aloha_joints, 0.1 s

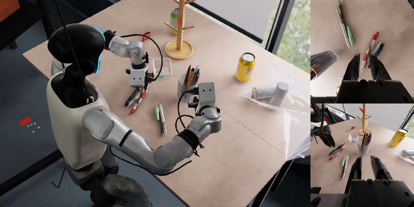R joints -47 -71 24 12 56 23 55, 349 -148 169, 45 80 -41, 87 -49 -2, 20. L joints -87 55 -76 -16 -12 26 -71, 255 57 90, -4 -21 -98, -77 63 -10, 20. Camera -222 -687 1069, 37 52 -77, 81 -58 0
[-1.514, 0.966, -1.325, -0.280, -0.201, 0.448, -1.246, 0.24, -0.829, -1.231, 0.415, 0.201, 0.972, 0.397, 0.969, 0.25]

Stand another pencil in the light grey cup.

[-1.544, 0.935, -1.401, -0.350, -0.118, 0.493, -1.271, 0.25, -0.829, -1.231, 0.415, 0.201, 0.972, 0.397, 0.969, 0.25]
